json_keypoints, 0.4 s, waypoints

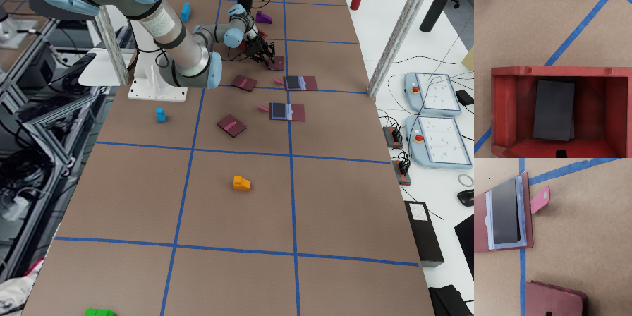R 513 149 27, 57 -3 -82, -82 4 -57, 31. L 372 314 108, -1 0 -100, 63 -78 0, 0. Camera 407 -1153 1001, -2 59 -81, 100 6 1
{"right": {"points": [444.5, 152.9, 125.3, 534.2, 148.0, 41.7, 492.5, 149.9, 12.5]}, "left": {"points": [372.5, 314.3, 228.0, 378.2, 306.1, 107.9, 365.3, 322.0, 108.0]}}

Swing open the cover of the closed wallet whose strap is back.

{"right": {"points": [456.2, 154.5, 148.1, 546.2, 149.7, 64.8, 504.2, 151.8, 35.2]}, "left": {"points": [366.3, 315.2, 227.8, 372.1, 307.2, 107.8, 359.6, 322.8, 107.8]}}
